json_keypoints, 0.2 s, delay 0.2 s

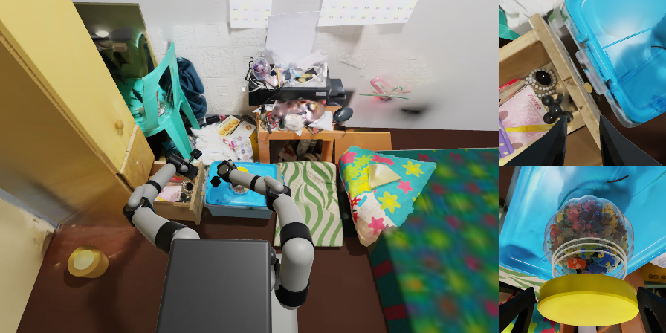R 526 53 151, 19 -30 -93, 84 55 -1, 86. L 536 271 159, 32 -18 -93, -52 -85 -1, 27. Camera -166 -32 1327, 54 1 -84, 3 -100 0
{"right": {"points": [503.5, 89.5, 263.1, 481.7, 24.1, 151.5, 570.3, 81.9, 150.5]}, "left": {"points": [497.2, 292.9, 270.0, 523.8, 251.0, 158.3, 548.3, 291.0, 159.0]}}

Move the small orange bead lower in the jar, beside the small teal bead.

{"right": {"points": [503.7, 89.8, 260.0, 487.2, 27.4, 148.2, 566.7, 80.4, 147.6]}, "left": {"points": [497.3, 293.7, 270.2, 524.2, 251.1, 158.8, 548.6, 291.2, 159.2]}}
